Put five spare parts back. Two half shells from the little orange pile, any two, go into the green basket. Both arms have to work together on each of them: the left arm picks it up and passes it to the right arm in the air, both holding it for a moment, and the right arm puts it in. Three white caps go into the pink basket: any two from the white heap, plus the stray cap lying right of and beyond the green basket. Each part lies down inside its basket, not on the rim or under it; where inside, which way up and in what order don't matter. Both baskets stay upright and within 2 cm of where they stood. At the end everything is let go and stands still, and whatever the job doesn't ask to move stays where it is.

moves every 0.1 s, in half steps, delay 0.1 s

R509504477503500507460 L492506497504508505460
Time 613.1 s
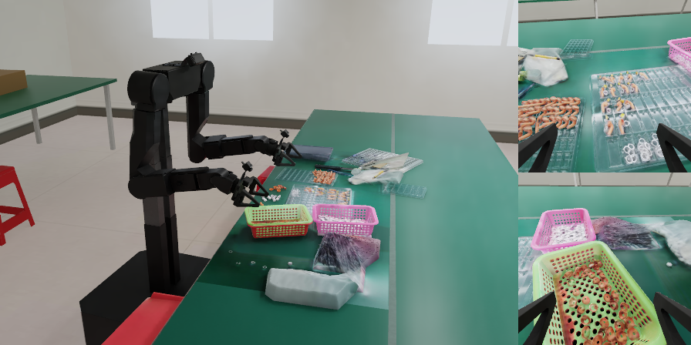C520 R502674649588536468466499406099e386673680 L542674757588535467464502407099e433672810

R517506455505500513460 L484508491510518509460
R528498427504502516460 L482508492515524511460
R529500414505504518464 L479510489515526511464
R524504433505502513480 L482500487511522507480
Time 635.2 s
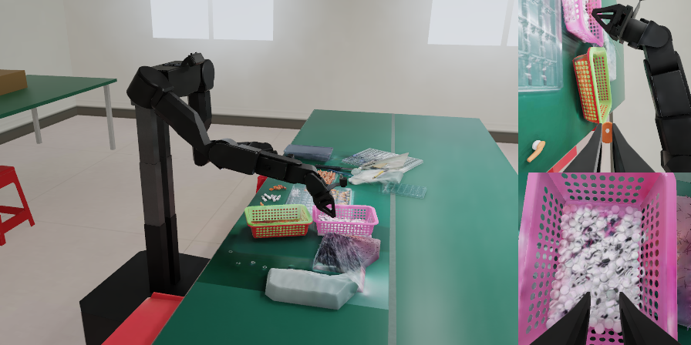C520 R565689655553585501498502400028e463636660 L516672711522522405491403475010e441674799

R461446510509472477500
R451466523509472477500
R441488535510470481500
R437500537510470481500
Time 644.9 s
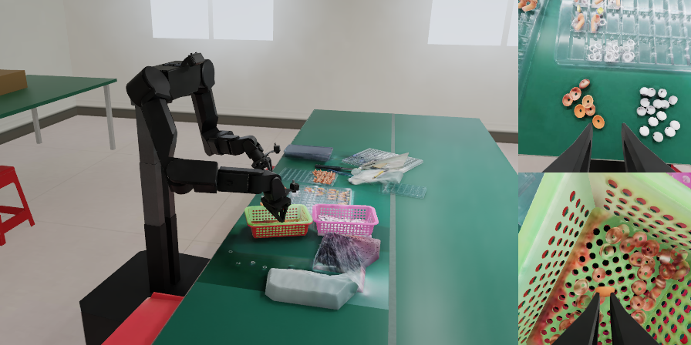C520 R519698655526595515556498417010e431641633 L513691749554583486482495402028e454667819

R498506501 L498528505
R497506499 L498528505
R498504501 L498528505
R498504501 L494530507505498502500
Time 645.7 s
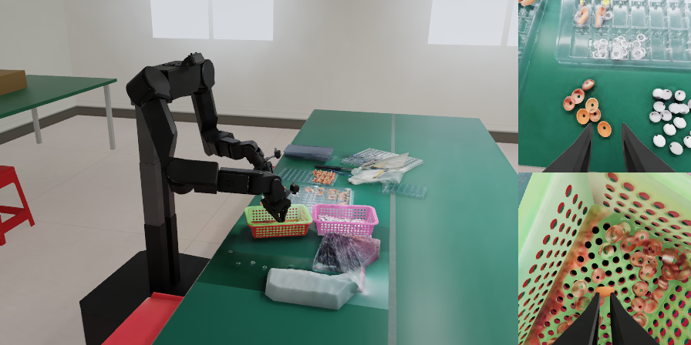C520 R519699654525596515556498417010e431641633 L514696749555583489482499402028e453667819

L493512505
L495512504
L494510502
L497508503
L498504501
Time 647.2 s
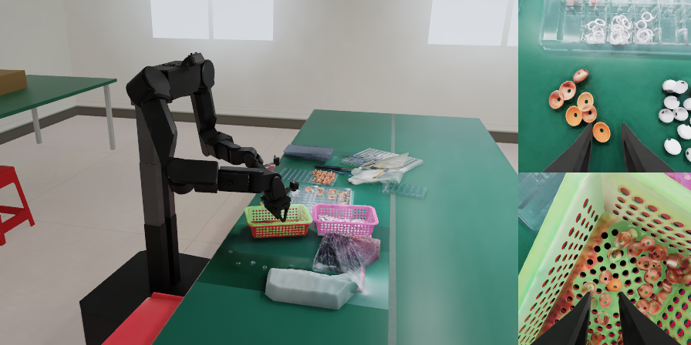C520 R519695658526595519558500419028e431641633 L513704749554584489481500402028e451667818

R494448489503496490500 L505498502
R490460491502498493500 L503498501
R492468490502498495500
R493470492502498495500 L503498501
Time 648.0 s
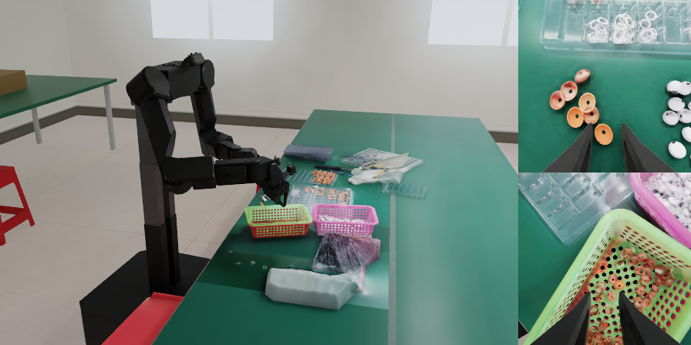C520 R518684661531592525562500422028e428640630 L513705749554584490482500402028e451668818

R498474488
R500478489
R499482487
R499486485
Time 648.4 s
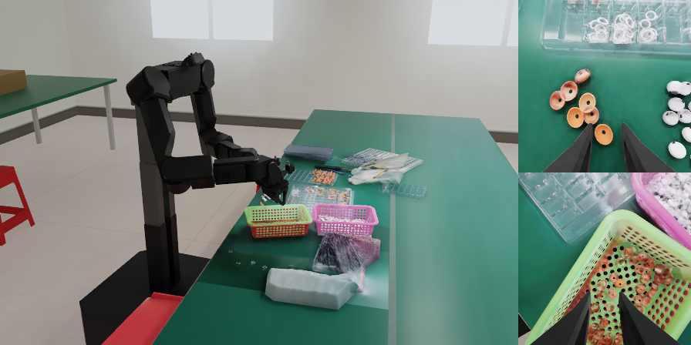C520 R518682661532591525563499422028e427639629 L514704749554584490482500402028e451668818

R499486485
R499486485
R499486485
R499490485
R500494494
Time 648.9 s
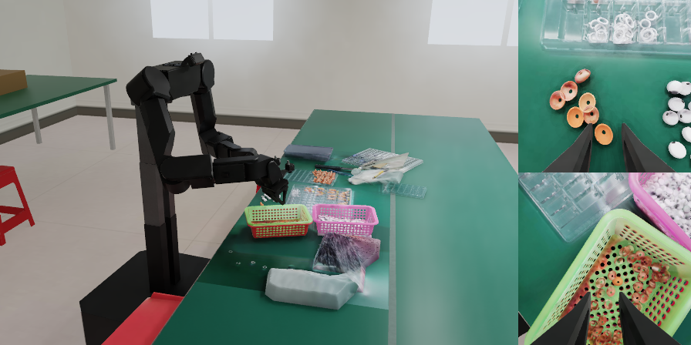C520 R518681660533591525563499422028e427638628 L513705749554584490482500402028e451668818

hold
hold
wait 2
L500500500499500498479
L500500500501500497479
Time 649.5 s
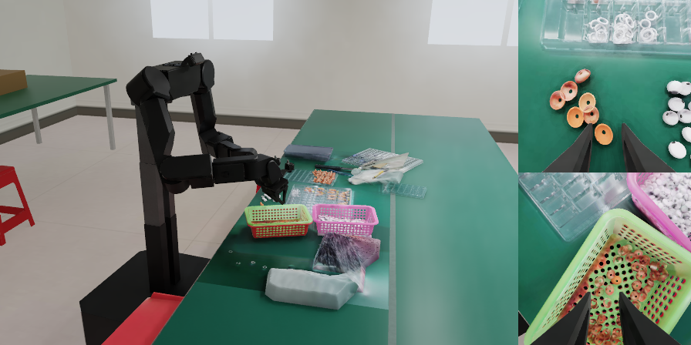C520 R518681660533591525563498422028e427638628 L514704749554583490482500402024e451668818

L498500501500500500489
hold
hold
hold
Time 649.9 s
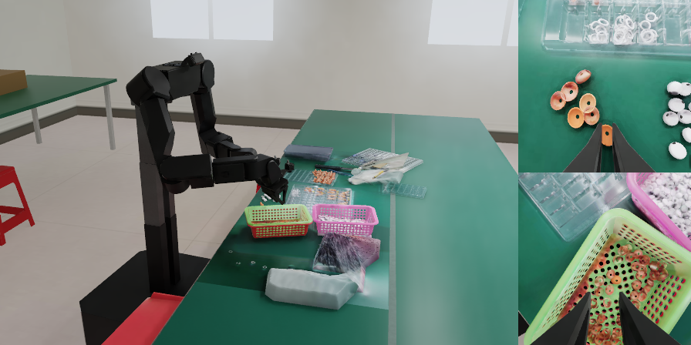C520 R518681660533591525563498422028e427638628 L514704749554583490482500402010e450668818

L501470497493502503500
L500442496482502505500
L506428481470504505500
L513426473463504503500
L515442466463504503500
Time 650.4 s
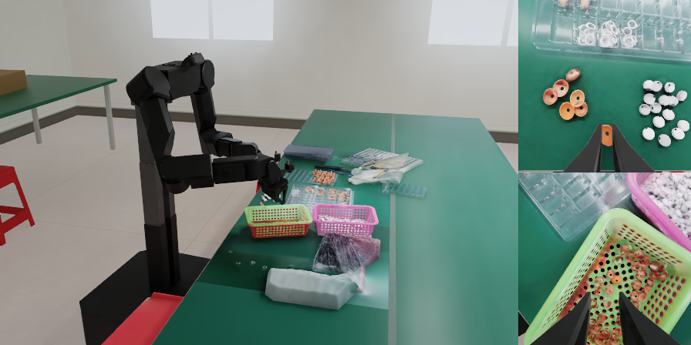C520 R518681660533591525563498422028e427638628 L512698746547585476481484403010e450667819

Re501488491 L516452462461504504500
R497500516508494493500e495494491 L513458461462502506500
R494500530515486488500 L510460458460502507500
R489504549522482485500 L508462454460502507500
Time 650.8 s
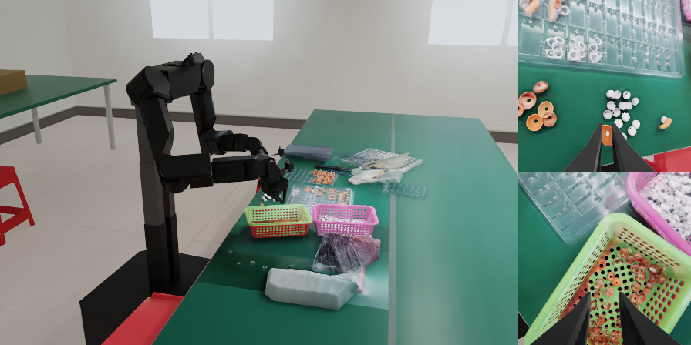C520 R518679661536589528565498424028e426637627 L513691738541578453479457412010e449668819

R483510558526480484500 L509468462462500508500
R478514560528480485500 L508470460462502508500
R481508556528482485500 L509474462463502510500
R486508552528484483500 L507482463464502512500
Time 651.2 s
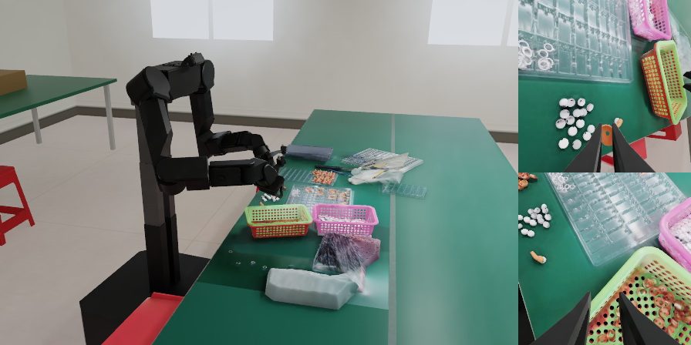C520 R516679673541576550576502435028e423639628 L514682728534563430479432429010e445670814

R487510556526482484500 L512484463466502511500
R484514560528482485500 L509484462464502512500
R489514566530482484500 L514482463464502512500e488512457
R488512571531482486500 L513484461464502514500
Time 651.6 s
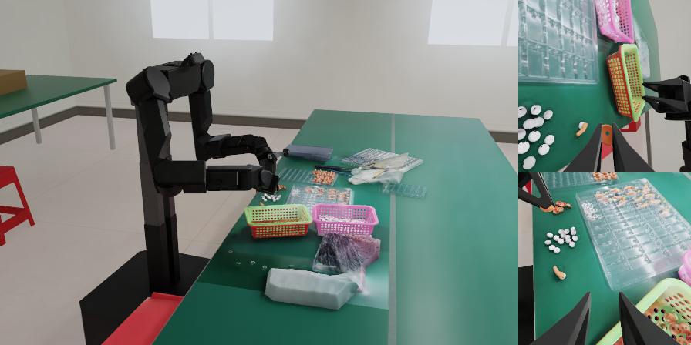C520 R513677682542560568585500447028e421642629 L514677719527543414483414451010e442672809

R490512570531482486500 L514482458464502514500
R494508573530482484500 L515486466473500508500
R496506574529482487500 L517486477479500506500
R497506555519490495500 L512492487489500504500
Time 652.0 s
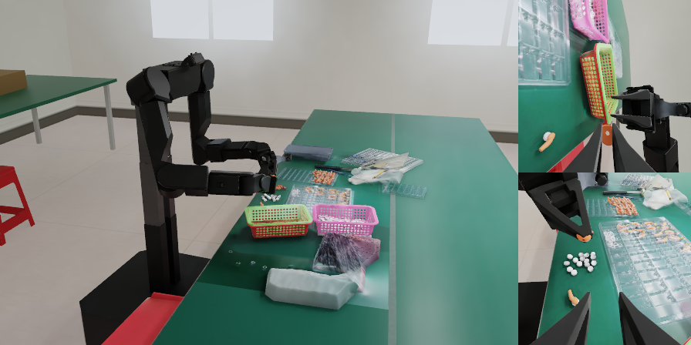C520 R510677694538540584592497460028e423646634 L514674712522525406490404472010e439673801

R507504547511496500500 L513498495
R509500546508498499500 L512494498
R512498553508498499500 L512494498
R508498550506498500500 L512494498
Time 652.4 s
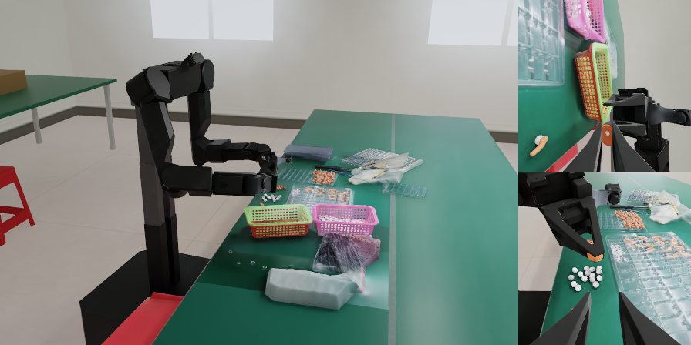C520 R511677701536534587593497463028e426649638 L514674711522522405491403475010e439674800

R503500535506498500500 L508496499
R501500532
R503502531
R503500537 Le508498510
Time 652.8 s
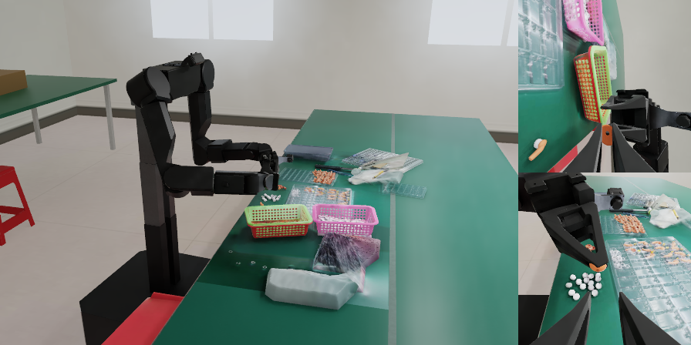C520 R513676704536532587593496463028e427650640 L515673711522522405491404475010e440673800

R503498537 Le508498510
R503498535
R503498537
R502498533
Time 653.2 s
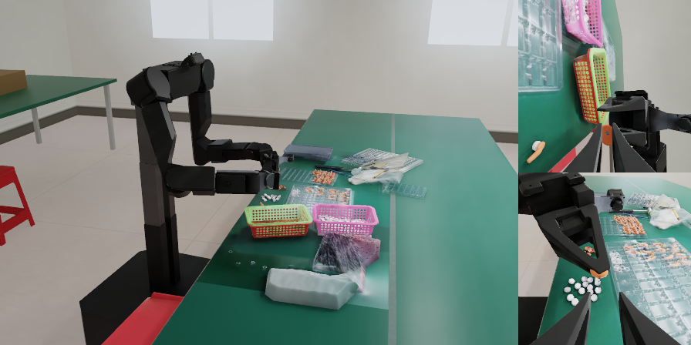C520 R514676706536533587593497463028e428650641 L516673711523521405491403476010e441673800

R500498528
R498498524
R498498522
R498500518
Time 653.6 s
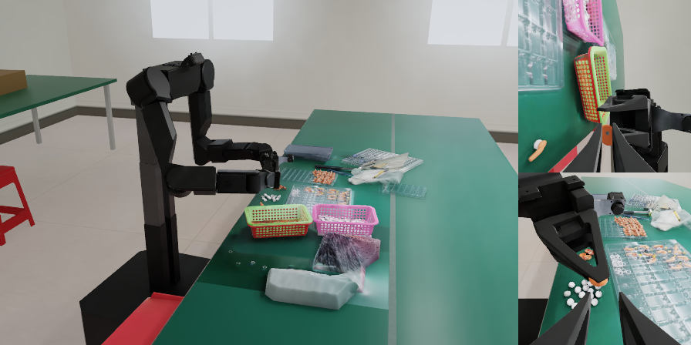C520 R514676709536532588593497463028e429651642 L515673711523522405491403475010e441673800

R497502510
R498504505
R497504503
hold
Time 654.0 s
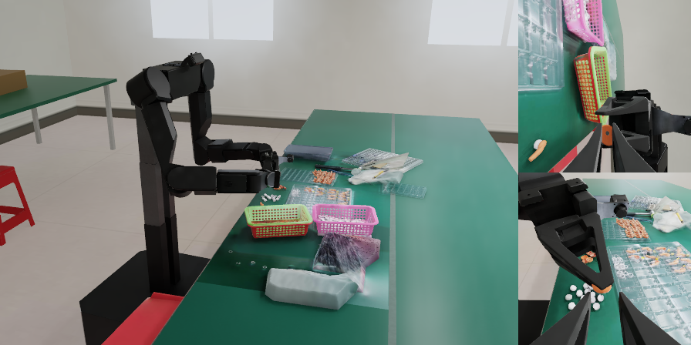C520 R514676710535531588593498464028e429651643 L515673711523522405491403476010e441673801

hold
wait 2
R498496501
R496490501
R496490501
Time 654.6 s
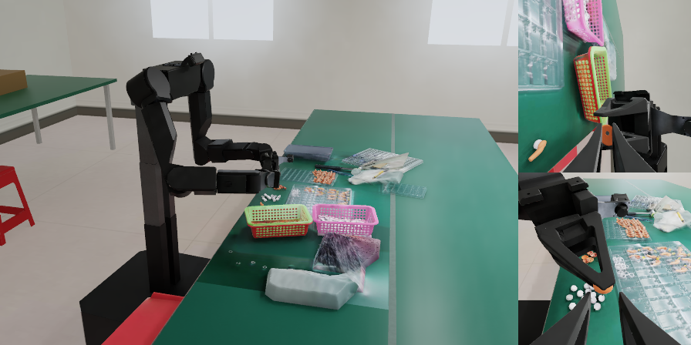C520 R514676711535531588593498464028e429651643 L515673711523522405491403476010e441673801

R497496499
R500500496
R500500496
R500500496
R500500496
R500500496
R500500496
R500500496
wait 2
R499500498500500500479
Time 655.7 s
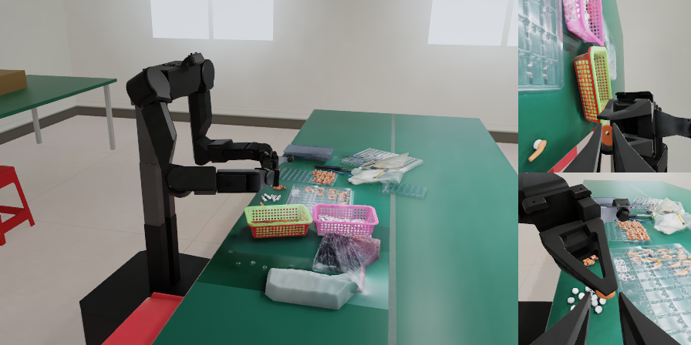C520 R514675711535531589593498464028e429652643 L515673711523522405491403476010e441673801

R499500498500500500479
R500500500500500500489
hold
hold
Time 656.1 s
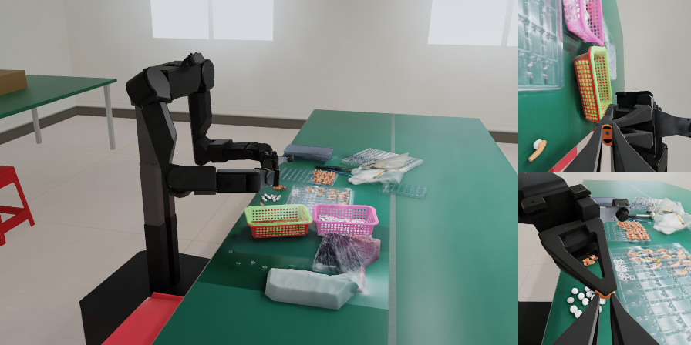C520 R514675711535531588593498464010e429652643 L515673711523522405491403476010e441673801

hold
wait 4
L500500500500500500520
L500500500500500500520
L500500500500500500514
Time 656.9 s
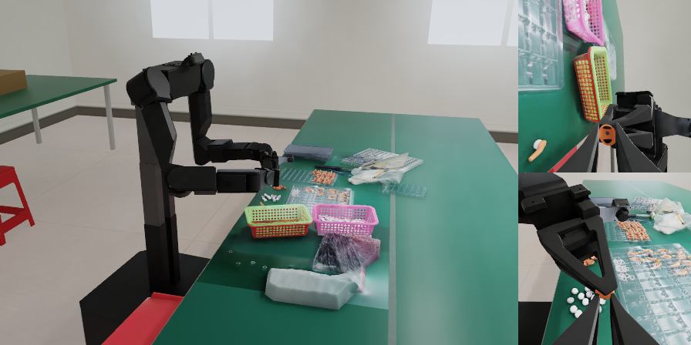C520 R514675711535531588593498464010e429652643 L515673711523522405491403476021e441673801

hold
hold
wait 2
R493506475497502503500 L509494524499500498500
R485512450495502504500 L518488549500500496500
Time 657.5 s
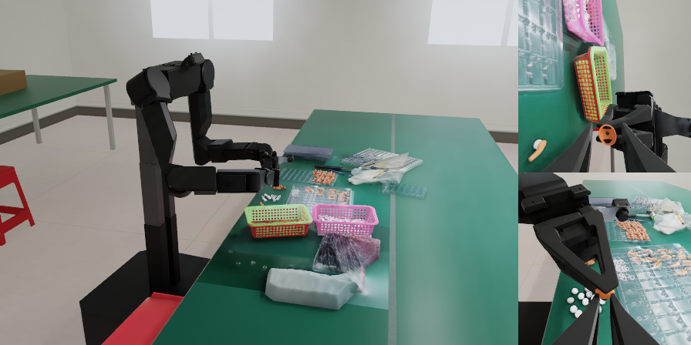C520 R514674711535531588593498464010e428651643 L515673711522522405491403476029e441673802

R484516429486508509500 L528494573508496486500
R494516423480516514500 L533492582509494479500
R498502445485514510500 L522492569508496482500
R499500451485512510500 L520500569510496481500
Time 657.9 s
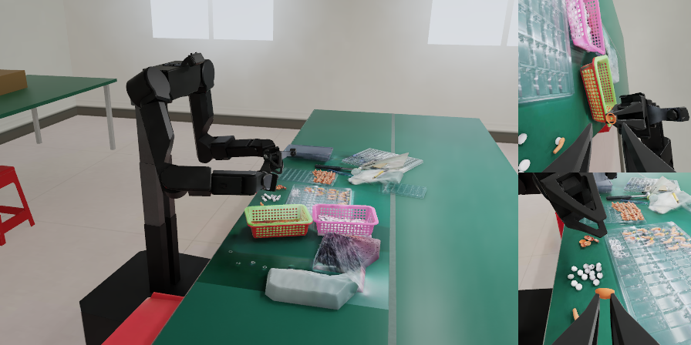C520 R511677700537541583591502458010e424649637 L521671722525523406482405473029e443671809

R499502447482514513500 L518504575511496479500
R498502449481512512500 L518506575513494482500
R498500449481512512500 L520508576513494482500
R499500451482512513500 L518504575511496479500
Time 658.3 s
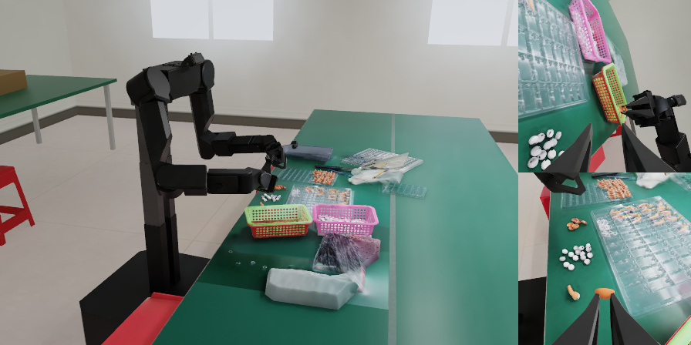C520 R511678691540554574586505449010e421646633 L525670734529524407469411467029e444669818

R499496453483510511500 L519508572513494482500
R504494447480512510500 L520512576513494482500
R504496447479514512500 L520512576512494481500
R502494454483512511500 L523520577514492486500
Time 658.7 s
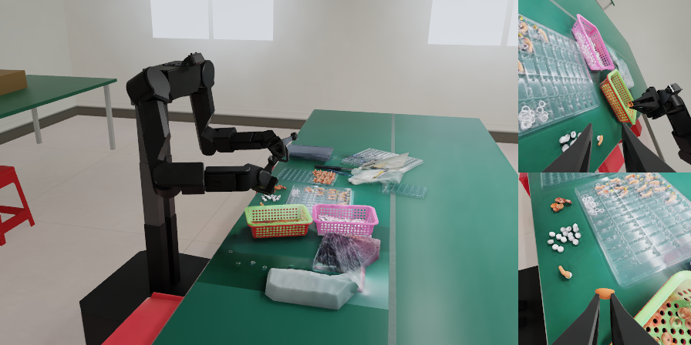C520 R511680681540567562580507440010e420643630 L528667746534523409455419462029e444665827

R503494452483510511500 L521520578512494487500
R503496445481512512500 L522516579513494482500
R504494447482512509500 L524520579513492484500
R502496450481512512500 L522520579514494486500
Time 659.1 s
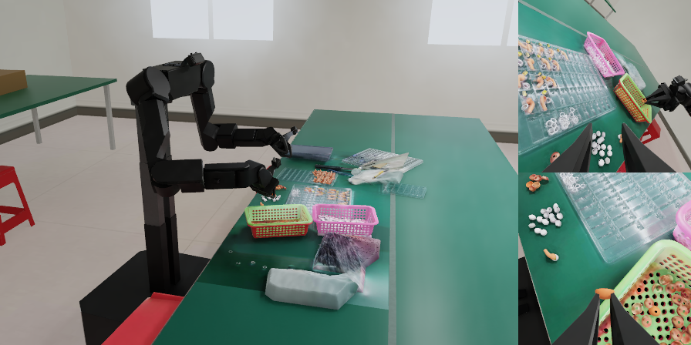C520 R511680672539578550574507433010e419640627 L533667758540524411444429456029e444661834

R502498448480514514500 L522518579513494484500
R504496454483510511500 L523518577511492485500e492486524
R504514449479512512500 L519518568511492489500
R504536443475518518500 L514518559509494490500
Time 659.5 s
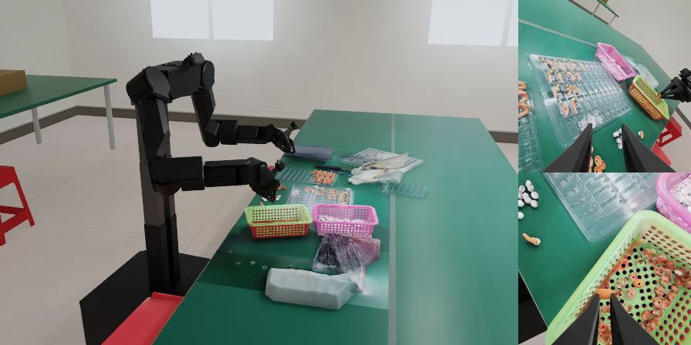C520 R511681664534587536567504426010e420638625 L537667770545524414436441451029e444658840

R502528461483512513500 L508516544507496495500
R504534477490508508500 L504518528505496502500
R506538483489508506500 L496516512
R505544490490508508500 L495514510
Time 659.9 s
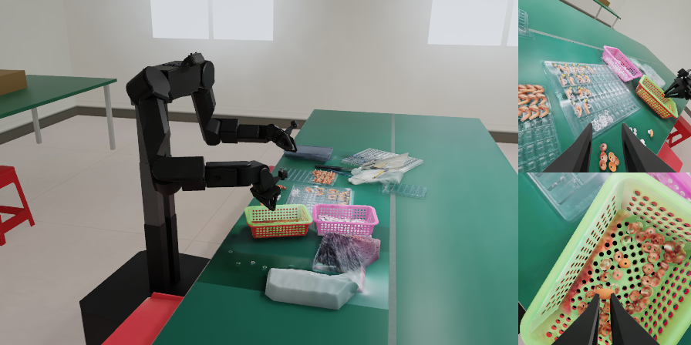C520 R510687656530593523561500421010e421637625 L539667775547524415434445448029e444656841

R506538500494504507500 L497514510
R506530504498502505500 L497514510
R506526500498504505500 L497512510
R504524500497504503500 L498506507
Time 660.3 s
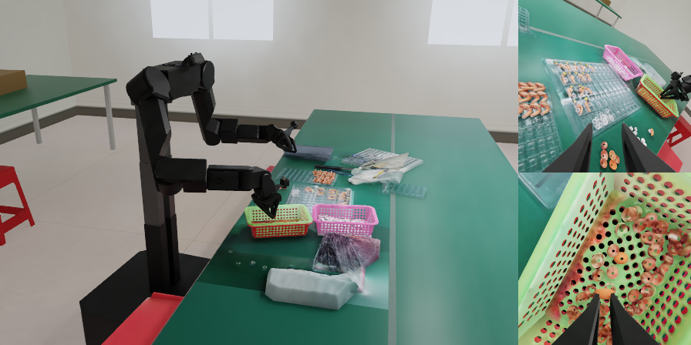C520 R510693654527595518558499419010e423638627 L539668776547525415435445448029e444656842

R506522504497502503500 L499504503
R504520505
R506520504497502503500
R505520502
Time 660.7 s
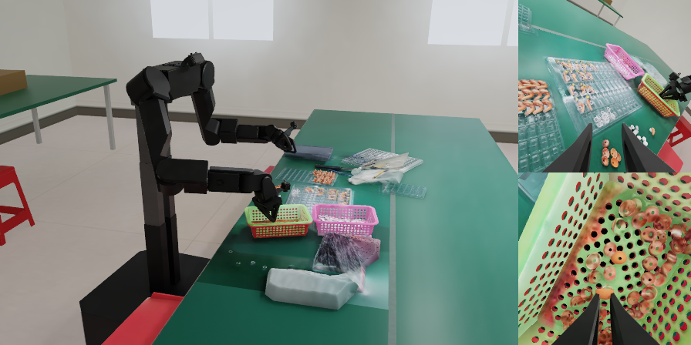C520 R511696653526595516557498418010e423639627 L538669777547525416435445447029e443656842

R505514507
R504510505
R504506505
R504506505
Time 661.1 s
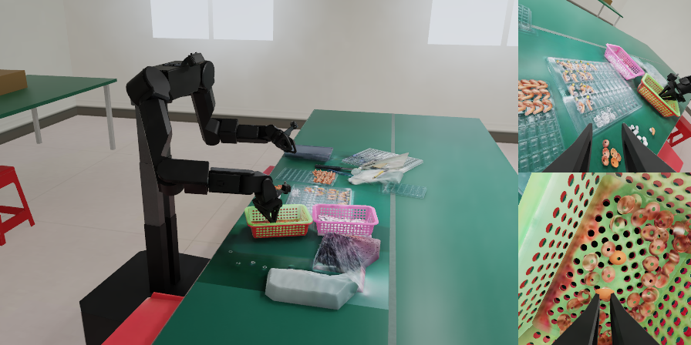C520 R511698653526596515556498417010e424639628 L538669777547525416435445447029e443656842

R505504507
R505504507
R502504506
hold
hold
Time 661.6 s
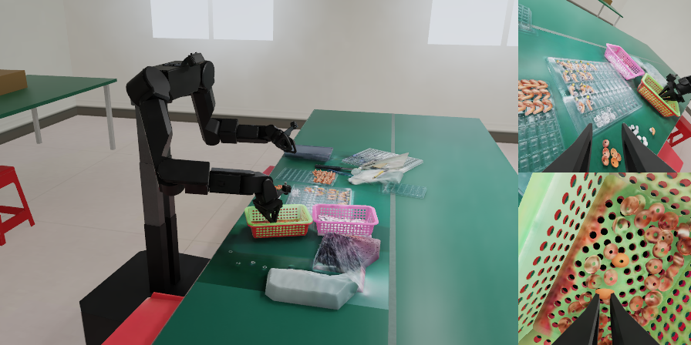C520 R511699654525596515556498417010e424640628 L538669777547525416435445447029e443656842

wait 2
R501500502500500500511
R501500502500500500511
R501500502500500500508
hold
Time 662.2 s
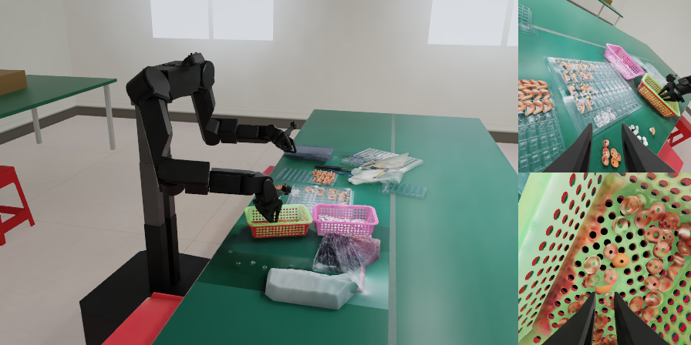C520 R511699654525596515556498417018e425640628 L538669777547525416435445447029e443656842

hold
hold
R498474501500494500500
R496446501502488499500
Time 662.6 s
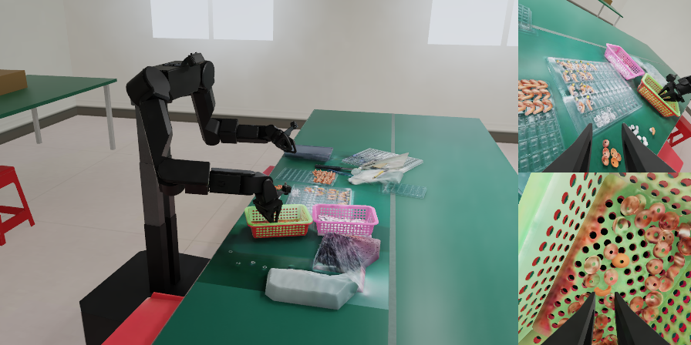C520 R511699654524596515556498417019e425639628 L538669777547525416435445447029e443656842

R498414507505478496500
R500392504503472492500
R498414518503470492500
R494444541505466492500
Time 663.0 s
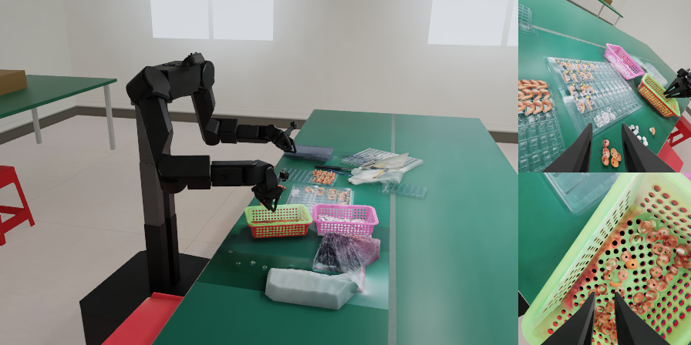C520 R510686659521595523569502428019e426636626 L538669777547525416435445447029e443656842

R490478564507464495500e521478494
R490492570506466498500e530480499
R496492546503476497500
R500490556507476495500
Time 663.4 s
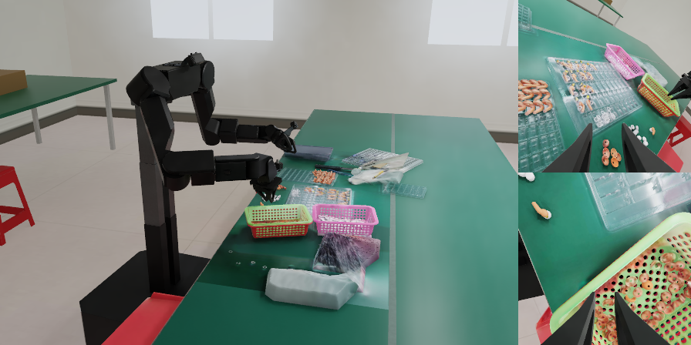C520 R508683669517594531583503445019e430632625 L538669777547525416435445447029e443656842

R497494570507468497500
R501494559506474498500
R503494559507476495500
R498498556507472497500
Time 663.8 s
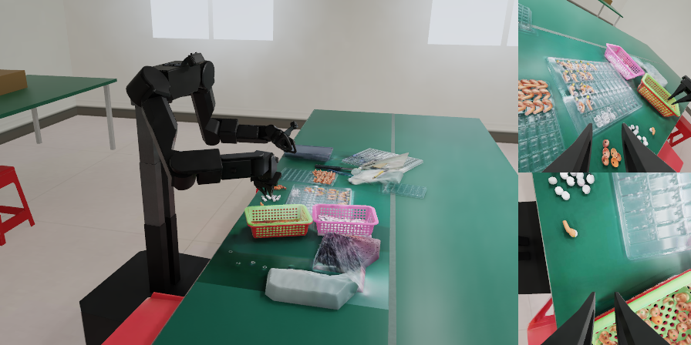C520 R507682682512592538592503462019e435633628 L538669777547525416435445447029e443656842

R498502546504480499500
R501498553506478498500
R499498558505472496500
R503498548504478499500
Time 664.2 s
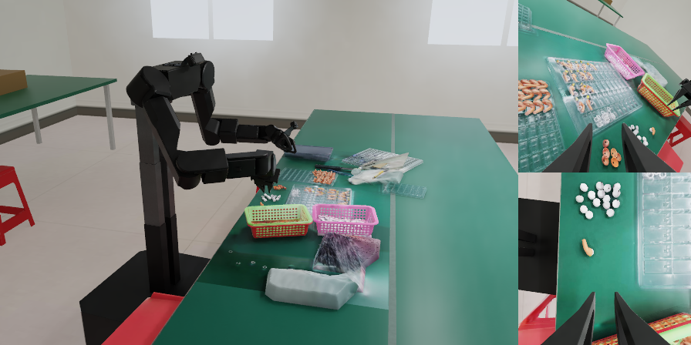C520 R506683692506590543598503479019e440634632 L538669777547525416435445447029e443656842

R502498555506476498500
R498500556506472498500
R501500547504480499500
R502498555506478498500
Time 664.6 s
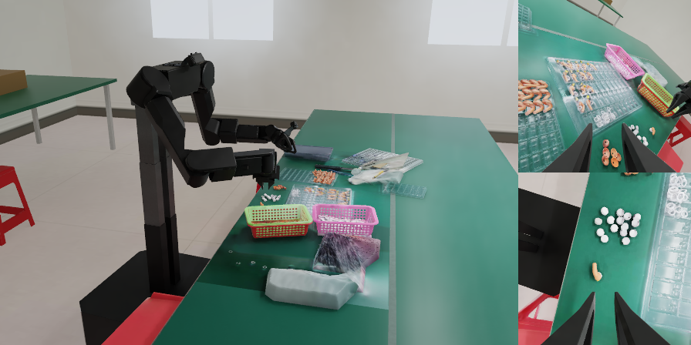C520 R505683704499588547600502497019e447635638 L538669777547525416435445447029e443656842

R500500556506472498500
R503500548506480498500
R502504555506478498500e538490533
R498514552506474498500e539490536
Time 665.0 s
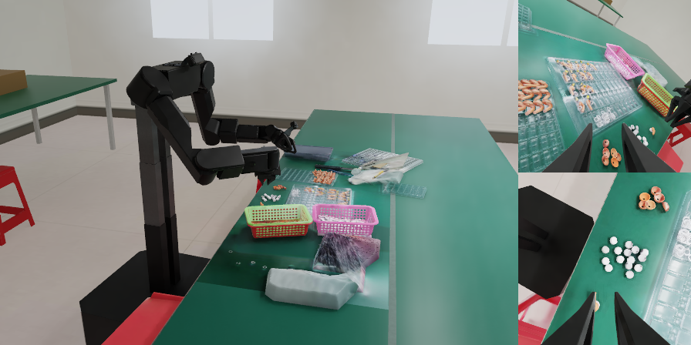C520 R504684715492586550599500515019e453636646 L538669777547525416435445447029e443656842

R501512542502478499500
R502516538504486500500
R503530518502492499500
R502532516505498502500e512498515
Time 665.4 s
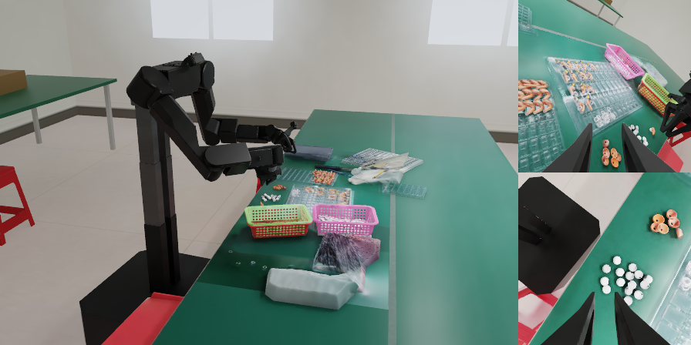C520 R504688723486586548595498530019e459636653 L538669777547525416435445447029e443656842

R494528519506496504500e517484506
R496524500496492501500
R507510497
R507508502
